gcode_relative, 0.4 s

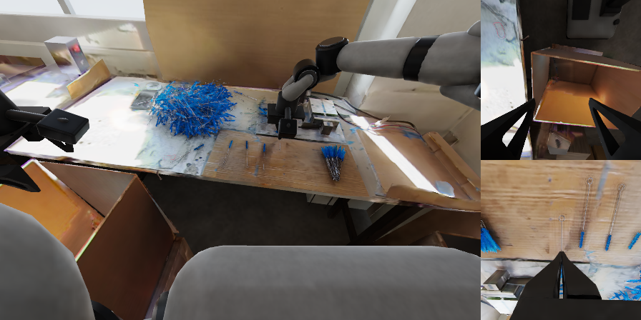R 513 -72 55, -1 1 -100, 13 99 0, 0. L 281 398 163, 3 1 -100, -100 -1 -3, 89. Base. Camera 62 61 412, 69 -1 -72, 0 -100 2

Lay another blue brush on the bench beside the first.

T1 G91 G1 X27.3 Y-21.8 Z6.7 A0.8 B0.2 C-24.6 S0.0
